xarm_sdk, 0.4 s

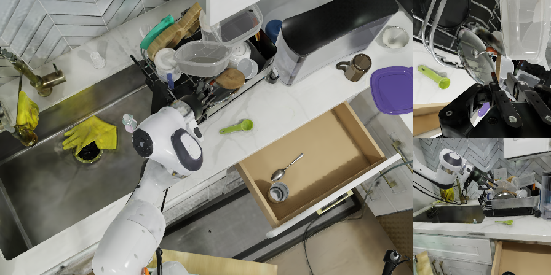R 604 9 448, 66 -40 -64, 67 -9 74, 23. Camera 151 -42 1692, 25 4 -97, 15 -99 0
arm.set_servo_cartesian([604.1, 9.2, 448.2, 131.1, 12.0, 69.2])
arm.set_gripper_position(228)

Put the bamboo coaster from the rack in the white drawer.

arm.set_servo_cartesian([610.3, 16.3, 451.7, 129.8, 10.8, 69.9])
arm.set_gripper_position(226)
